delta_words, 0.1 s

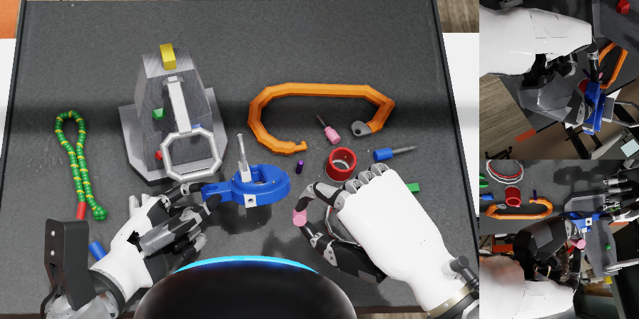R 83 661 241, -76 56 32, -25 -72 65, 13, tips 5 87 180, -5 117 177, -14 82 116, -32 84 115, -51 89 116. L -8 734 295, 82 -32 47, 12 -71 -69, 26, tips -2 -78 182, -12 -121 179, -21 -81 116, -38 -83 114, -56 -87 113. Camera 861, 3 91 42, 100 -3 0

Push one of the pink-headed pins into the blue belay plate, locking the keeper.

R left 23 near 4 tipnear 2 cw 2 tipleft 9 close 13t500500500m500500500 L right 0 close 26t500500500i500501500
